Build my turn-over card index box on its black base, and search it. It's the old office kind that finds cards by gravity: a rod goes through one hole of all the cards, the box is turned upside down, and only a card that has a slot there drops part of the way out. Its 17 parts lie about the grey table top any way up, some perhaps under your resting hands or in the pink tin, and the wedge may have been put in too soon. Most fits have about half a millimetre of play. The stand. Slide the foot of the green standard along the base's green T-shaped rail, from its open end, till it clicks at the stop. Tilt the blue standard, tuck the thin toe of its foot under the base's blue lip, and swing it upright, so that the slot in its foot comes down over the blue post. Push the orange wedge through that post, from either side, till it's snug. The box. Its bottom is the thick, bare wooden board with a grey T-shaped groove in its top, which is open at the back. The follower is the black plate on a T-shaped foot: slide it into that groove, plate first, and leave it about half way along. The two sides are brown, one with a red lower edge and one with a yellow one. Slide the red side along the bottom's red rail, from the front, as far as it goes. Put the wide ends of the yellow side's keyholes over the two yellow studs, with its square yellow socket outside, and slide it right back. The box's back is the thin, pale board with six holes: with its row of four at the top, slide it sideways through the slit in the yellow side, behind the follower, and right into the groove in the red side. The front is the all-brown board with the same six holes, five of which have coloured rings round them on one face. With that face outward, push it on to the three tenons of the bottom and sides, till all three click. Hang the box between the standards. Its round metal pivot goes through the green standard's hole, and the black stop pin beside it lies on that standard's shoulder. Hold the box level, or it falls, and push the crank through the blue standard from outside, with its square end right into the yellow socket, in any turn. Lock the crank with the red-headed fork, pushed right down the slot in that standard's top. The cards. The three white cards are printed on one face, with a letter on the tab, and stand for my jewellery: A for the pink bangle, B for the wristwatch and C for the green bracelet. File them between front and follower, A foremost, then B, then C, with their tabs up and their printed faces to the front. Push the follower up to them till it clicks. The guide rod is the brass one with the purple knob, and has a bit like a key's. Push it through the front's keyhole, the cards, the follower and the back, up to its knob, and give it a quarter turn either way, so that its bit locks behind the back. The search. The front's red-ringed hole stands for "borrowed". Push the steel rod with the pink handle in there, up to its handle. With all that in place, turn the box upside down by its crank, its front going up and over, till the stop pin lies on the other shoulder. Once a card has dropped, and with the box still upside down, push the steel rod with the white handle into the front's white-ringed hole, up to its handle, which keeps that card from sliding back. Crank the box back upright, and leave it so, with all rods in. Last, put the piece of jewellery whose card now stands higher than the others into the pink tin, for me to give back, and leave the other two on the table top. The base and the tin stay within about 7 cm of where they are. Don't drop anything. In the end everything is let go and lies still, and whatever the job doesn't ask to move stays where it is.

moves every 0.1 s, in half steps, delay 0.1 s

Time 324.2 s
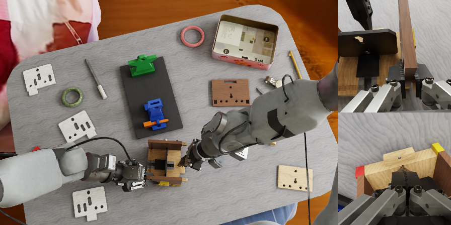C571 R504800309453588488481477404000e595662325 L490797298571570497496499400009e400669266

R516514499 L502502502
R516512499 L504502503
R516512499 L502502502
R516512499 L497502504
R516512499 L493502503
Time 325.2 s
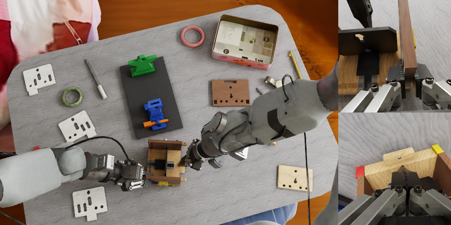C571 R504800309453588488481477404000e595663325 L489797298571570496496499400009e400669266

R516512499 L489504504
R516512499 L489504502
R516512499 L489504502
R516512499 L489504502
R516512499 L489504502
R516512499 L489504502
R516512499 L491502503
R516512499 L493502503
R516512499 L493502503
R516512499 L493502503
R516512499 L495502503
R516512499 L495502503
R516512499 L495502503
R516512499 L495502503
R516512499 L495502503
R516512499 L495502503
R516512499 L495502503
R516512499 L495502503
R516512499 L491504503
R516512499 L489506504
R516512499 L489506502
R516512499 L491506503
R516512499 L491506503
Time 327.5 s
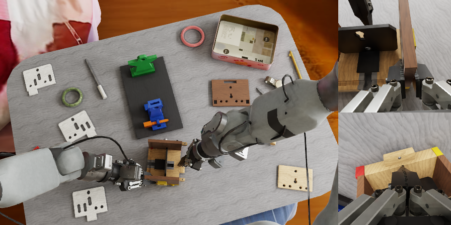C571 R504800309453588488481477404000e595663325 L488797298572570496495499400009e400669265

R516514499 L491506503
R516512499 L491506503
R516512499 L491506503
R516512499 L491506503
R516512499 L491506503
R516512499 L491506503
R516512499 L491506503
R516512499 L491506503
R516512499 L491506503
R516512499 L491506503
R516512499 L496502501500500500514
R516512499 L500500500500500500512
R516514499 L505498495498500498508
R516512499 L510496490
R516512499 L494480489
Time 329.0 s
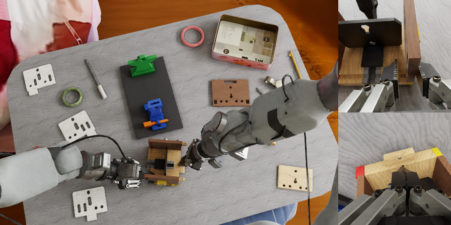C571 R504800309453588488481477404000e595663325 L486798300571570498497500400020e400669265

R516512499 L477464490
R516512499 L469456492
R516512499 L469456490
R516512499 L470456489
R517512497 L469456490
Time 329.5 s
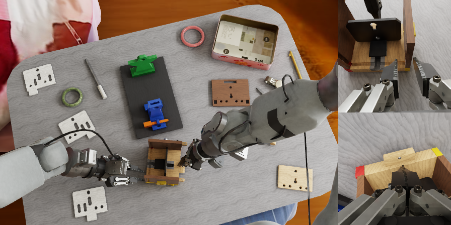C571 R504800309453588488481477404000e595663325 L479791300571570498497499400020e397664259

R516512499 L488472490
R516512499 L504490489
R516512499 L511498484
R516512499 L511498486
R517512497 L511496486
R517512497 L511496486
R516512499 L511498486
R516512499 L511498486
R516512499 L511498486
R516512499 L511496486
R516512499 L511496486
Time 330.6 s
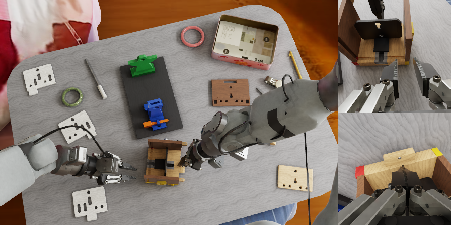C571 R504800309453588488481477404000e595663325 L474786300571570498497500400020e395661255

R516512499 L508498489
R516512499 L508498489
R517512497 L508498489
R516512499 L505500493
R516512499 L503500494
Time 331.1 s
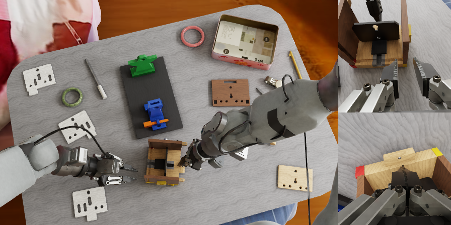C571 R504800309453588488481477404000e595662325 L475785299572570497496499400020e395661255

R516512499 L503500494
R517512497 L503500494
R516512499 L503500494
R516512499 L503500494
R516512499 L503500494
R516512499 L503500496
R516512499
R516512499
R509502497
R500492498
R508466499
R513442504
R511460504
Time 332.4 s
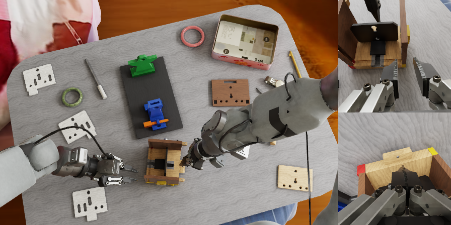C571 R506798309456589488481477404000e596660325 L475785299572569497496499400020e395661255

R504488501
R503500496
hold
hold
R529494495501500496540
R560488494501498492540
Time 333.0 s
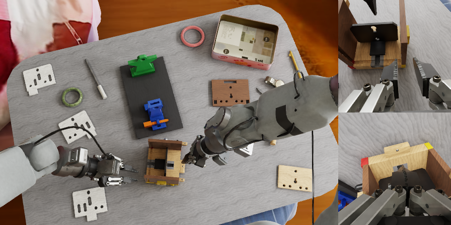C571 R508793310456589488481478404004e600656322 L475785299572569496496499400020e395661255

R566486493502498490540
R566490493504498491540
R568496492504496489540
R573498491504498489534
R546498494503498492519
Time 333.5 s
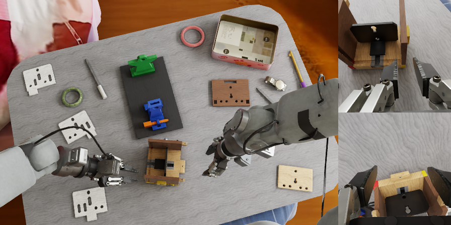C571 R526791308465593490481482403074e608650317 L475785299572569496496499400020e395661255

R546498492501498492508
R562498495504496491500
R572498493504498489500
R546498492501500492500
R546498494503498494500
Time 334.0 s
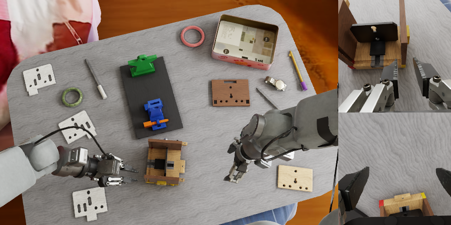C571 R540790307473596492482486403087e615645311 L475785299572569496496499400020e395661255

R562498495504496491500
R573498489502498488500
R544498494501498492500
R546498494501500492500e502478486
R562498495504498491500
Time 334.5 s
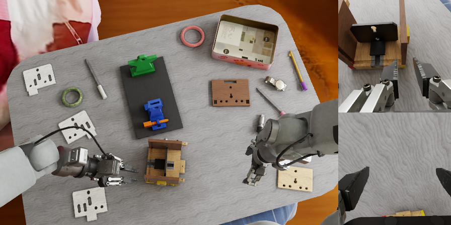C571 R554790305480598494483490402087e619641306 L475785299572569496496499400020e395661255

R575498491504496489500
R546498492501498492500
R546498494501500492500
R562498495504498491500
R575500491504498489500e495468481
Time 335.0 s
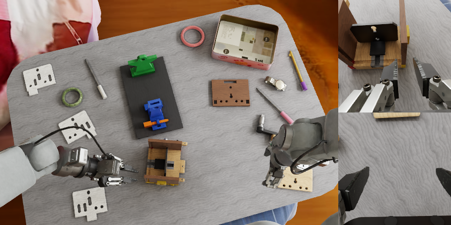C571 R567790304487599496484494401087e621637302 L475785299572569496496499400020e395661255

R546500492501498494500e489476492
R546498494501498492500
R549498497503498492500
R548498494503498492500
R539500497503498494500
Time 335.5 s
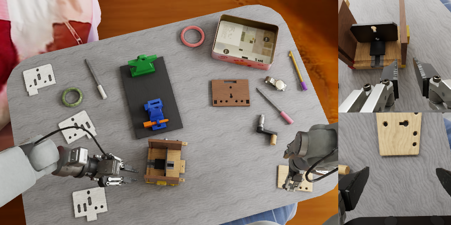C571 R581790303495600498486498401087e621631298 L475785299572569496496499400020e395661255

R529500497501498494500
R521506498
R514510500
R512514500
R510512502502500498500
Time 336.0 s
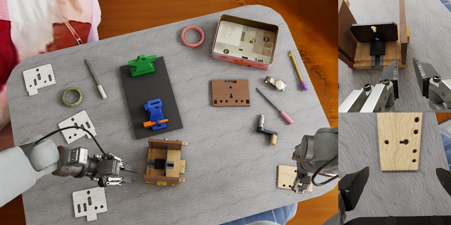C571 R588791302499600499487499401087e621631298 L475785299572569496496499400020e395661255

R510510500
R509510497
R508512499
R508510501500500498500
R506504501
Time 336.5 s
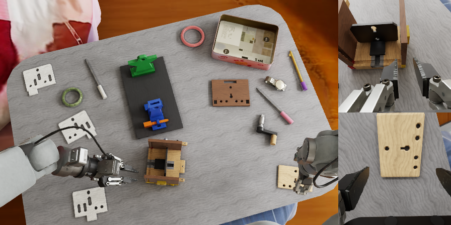C571 R591793301500600500487500401087e621633299 L475785299572569496496499400020e395661255

hold
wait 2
R497518504
R495534503
R498532500
R500526500
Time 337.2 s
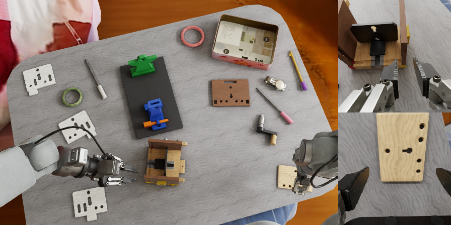C571 R590797302500600500487500401087e622637301 L475785299572569496496499400020e395661255

R500522502
R500520502
R500516502
R502514500
R500510500
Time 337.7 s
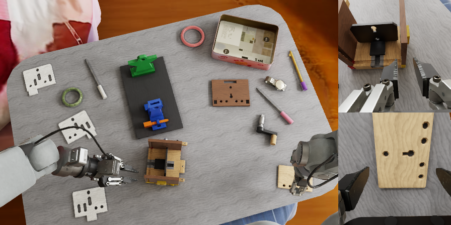C571 R590802302500600500487500401087e622642304 L475785299572569496496499400020e395661255

R500510502
R500510502
R502512502
R500508500
hold
